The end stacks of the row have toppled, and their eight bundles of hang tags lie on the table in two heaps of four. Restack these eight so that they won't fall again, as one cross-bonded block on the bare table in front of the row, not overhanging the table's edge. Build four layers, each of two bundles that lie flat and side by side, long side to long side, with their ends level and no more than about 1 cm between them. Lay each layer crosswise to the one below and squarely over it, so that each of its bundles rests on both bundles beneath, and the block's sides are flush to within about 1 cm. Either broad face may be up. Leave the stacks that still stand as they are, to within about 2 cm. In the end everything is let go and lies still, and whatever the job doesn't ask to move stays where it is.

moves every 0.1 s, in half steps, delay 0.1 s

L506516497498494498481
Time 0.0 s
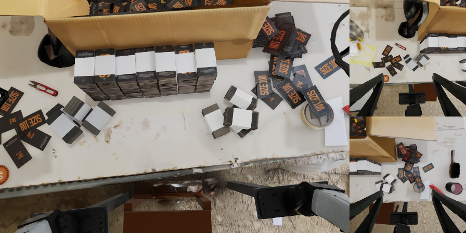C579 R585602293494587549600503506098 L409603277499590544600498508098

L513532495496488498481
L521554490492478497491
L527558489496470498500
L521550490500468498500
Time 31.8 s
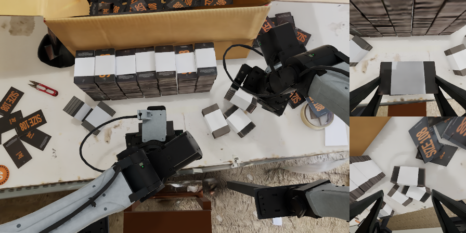C579 R549658293485598512584519449097 L486658268498584554600500505089

R512520501 L491496513518494504490
R510516501 L491494513518494504490
R510512501 L490492515518494504490
R510512499 L490490515518494504490
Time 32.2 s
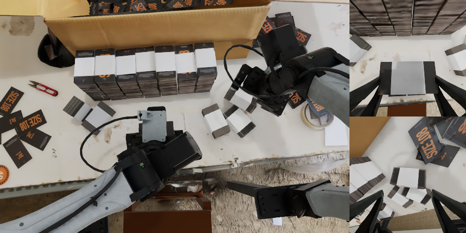C579 R549660293485598513583520448097 L486659268498584554600499505089

R512512499 L489492513518494506490
R512512497 L489492513518494506490
R510510499 L489492513516494506490
R506506499 L491490513512496503490
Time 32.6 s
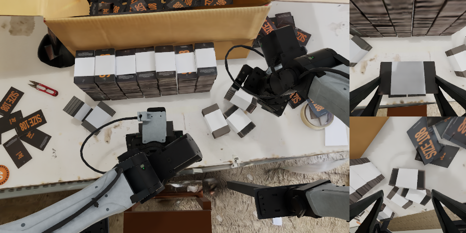C579 R550661293485598513583520447097 L485659268497582556600500506089

R504502500 L493490511510496503490
L495494506506498503490
L498496504
hold
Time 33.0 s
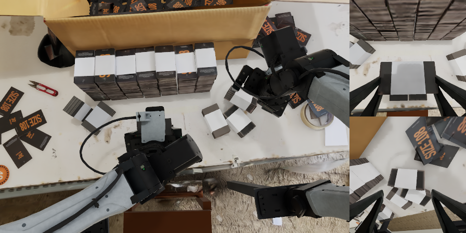C579 R550661293485598513583520447097 L484658270494580560600501508089

hold
hold
hold
hold
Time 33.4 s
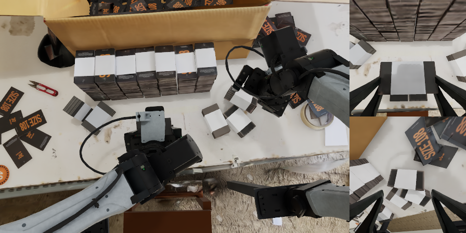C579 R550661293486598513583519447097 L484658270494579561600501508089

R501512506 L502508496
R501522512502500500500 L502516496
R497528510 L502526496
R493526507 L500534498
R477518508502494500500 L502536498
R465512509502492500500 L504534500
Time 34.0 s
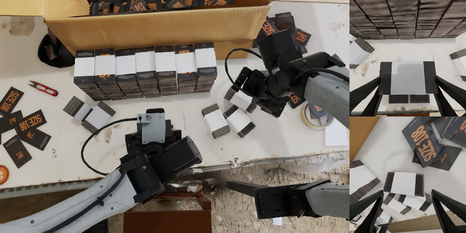C579 R551665294486598513582519446097 L484662270494580560600502507089

R465510511502494500500 L506532501
R469506513502496500500 L506532501
R484508517501500492500 L506522501
R496514516495502485500 L504512500
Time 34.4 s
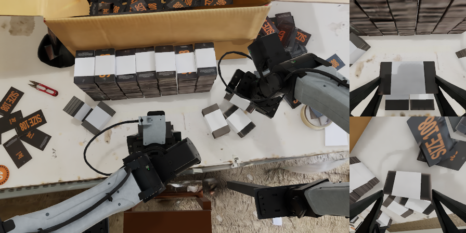C579 R548669294487599511584517448097 L484667269493580560600503507089

R501514514496502483500 L504504502
R501510514495502485500
R503508506495502487500
R502508504493502487500
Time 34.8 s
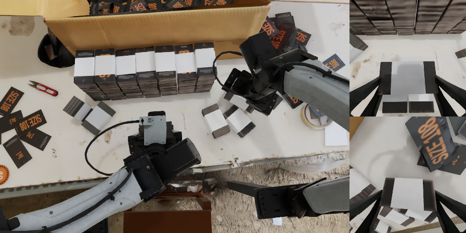C579 R548672296494599509584510446097 L485667270494579561600501507089

R502508502491500487500
R500508502491500487500
R500504502493500489500
R498498498497500494500
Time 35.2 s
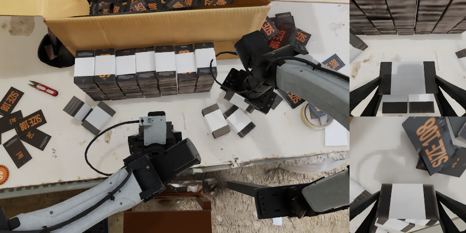C579 R549675296500600505584503445097 L485668270494579561600501507089

R498494498
R496492500
R496492500
R494492497
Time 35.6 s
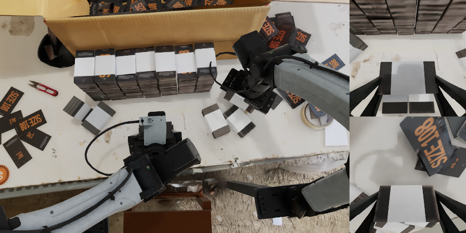C579 R549675296502600505583501445097 L485668270494579561600502507089

R494494499
R496496500
hold
hold
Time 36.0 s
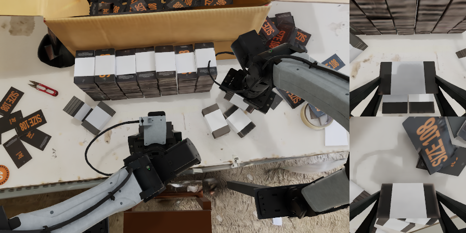C579 R549674296502600504584501445097 L485668270494579561600501507089

hold
hold
hold
R500500502500500500478 L500500498500502498514
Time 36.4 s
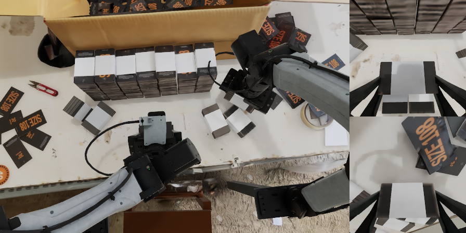C579 R549674296502600504584500445097 L485668270494579561600501507089

R500500500500500500478 L500500498500502500510
R500500500500500500487 L500500498498500500508
R500500500500500500487
R500500500500500500487
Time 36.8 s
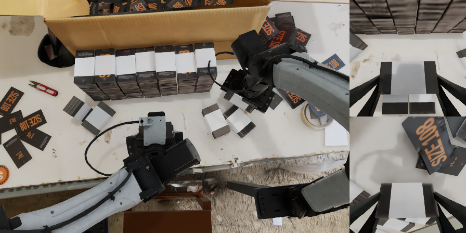C579 R549674296502600504584500445089 L484668269495579561600501507097

L502496498
L502486500
L502476500
L504466502
L506458503
L504442502502506504500
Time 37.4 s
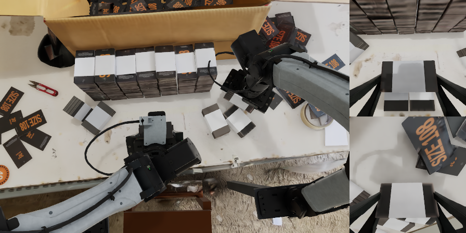C579 R549674296502600504584500445089 L484667269493580559600503507097

L502430500501512512500
L494424501500520524500
L484424500498528536500
L470430501496532544500
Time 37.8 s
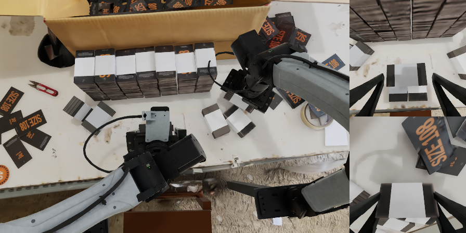C579 R549674296502600504584500445089 L486658270493580559600507502097

L460432502495534550500
L449434505495534550500
L445434507497536552500
L440434512495534552500
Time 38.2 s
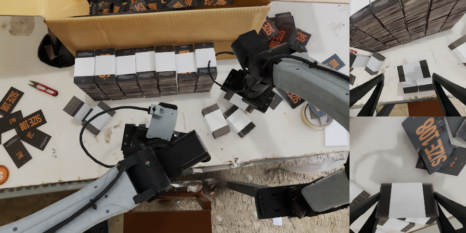C579 R549674296502600504584500445089 L483650270487581557595526485097

L440432512495534550500
L440434514495534550500
L437436512493536550500
L434440514493536550500
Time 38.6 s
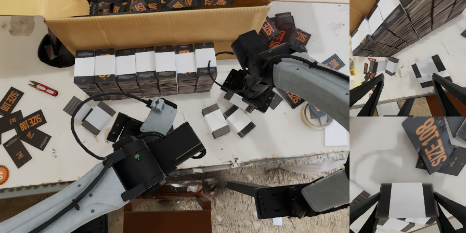C579 R549674296502600504584500445089 L476642271479580556584544468097

L434442514491536549500
L432448513491536549500
L430452515489534549500
L428456515489534547500
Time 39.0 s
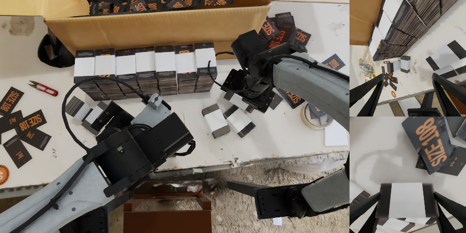C579 R549674296502600504584500445089 L468636273471579555566558452097

L428458515487534547500
R500484500 L430462515487536547500
R500466500 L428468515485536547500
R500438502504496500490 L432476513485534545500
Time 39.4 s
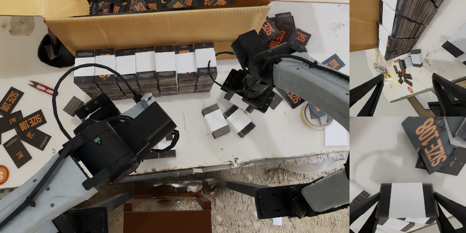C579 R549674296503600504584500445089 L458632275464576554544565438097

R500414500510490501490 L435484510486530543500
R500406498514488501490 L445490507488526537500
R488402483520484502490 L447490507488524535500
R477408470522480500490 L449490509489524533500
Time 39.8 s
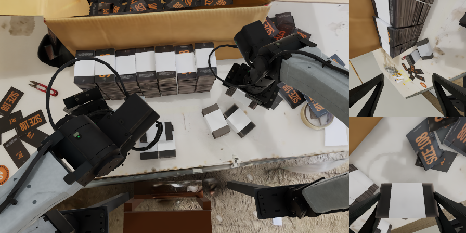C579 R548664297502600507585502447089 L450631277458574553524565428097

R468414457524476500490 L449488511489522531500
R461436446524476498490 L451488511489522531500
R458460438524480496490 L453488511489522531500
R457480431522482496490 L453490511489522531500
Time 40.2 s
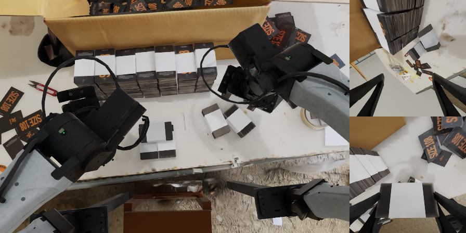C579 R541652291500598520591509460089 L443631278453572551507561421097

R470488455518490498490 L465490509494516523500
R470488463522494500490 L465490509494516523500
R462490462526494501490 L463490510492518523500
R453492449530490501490 L455492510489518527500
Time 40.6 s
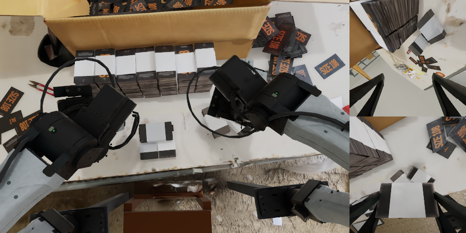C579 R535652280501597526595507470089 L439631279450570551493556417097

R461490466526492503490 L463492508494514521500
R460488474528496505490 L467496509492516521500
R454490475530496503490 L465500511492516523500
R443492462534492501490 L459502510489516527500
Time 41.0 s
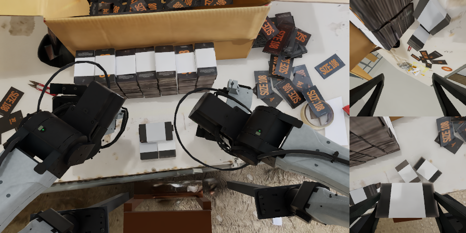C579 R527652272500594535598507479089 L434631280447568550482549415097

R455492471528496505490 L467498509494514521500
R453496485526498503490 L471502509492514521500
R446500493528498499490 L473508509492514523500
R427500487530494497490 L469516509489516527500
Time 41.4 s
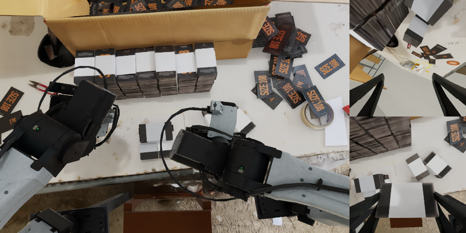C579 R519652265499589545599508488089 L429633281444566549471541413097

R434490493526494503490 L475512506492512521500
R429482505527496507490 L477514508492512521500
R425480509530494505490 L481516508492512523500
R411484505532492501490 L479526508487514527500
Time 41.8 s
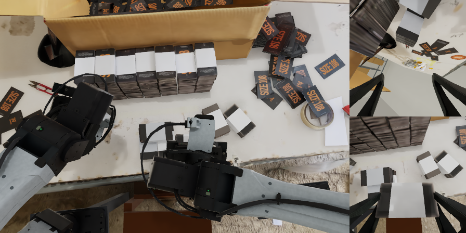C579 R508653261498585553600505495089 L426637282441564549462531413097

R432486501526492501490 L481520506490510521500
R437490506526494501490 L483522506490510523500
R445492511526494501490 L487522507490510523500
R441496510526494501490 L487526505488510523500
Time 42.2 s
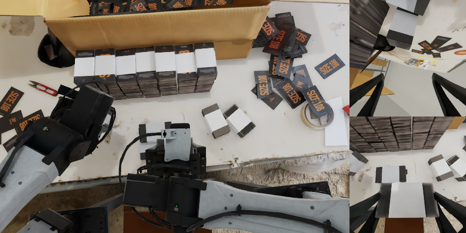C579 R497654259497579561600502502089 L425641282438561549454522414097

R447496507524494500490 L489524505488510521500
R457490508520494502490 L490516503492508517500
R467492511518496504490 L490514503492508517500
R477496512514498503490 L490516501492506517500
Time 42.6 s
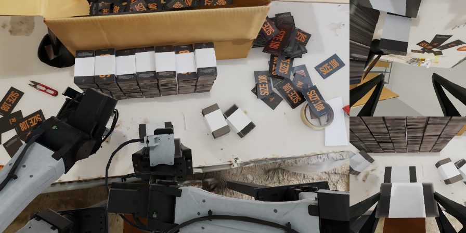C579 R490657259496575566600500506089 L424645282436560548448513415097

R481502510512498503490 L492518501492506517500
R481504510512498503490 L492518501492506517500
R481502508512498505490 L492516499492506517500
R481502508510498505490 L494514501492506515500
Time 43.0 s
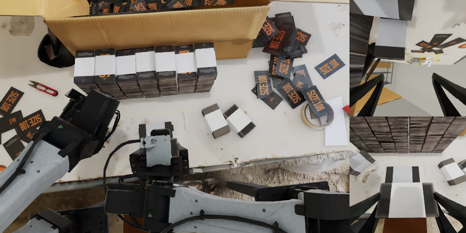C579 R488659260496573568600499506089 L424647282434558548445507417097

R483502506510498503490 L494514499492504515500
R487498509510498503490 L494508499495504514500
R489494507510498503490 L492504497497502510500
R489490507508498505490 L494502497499502508500
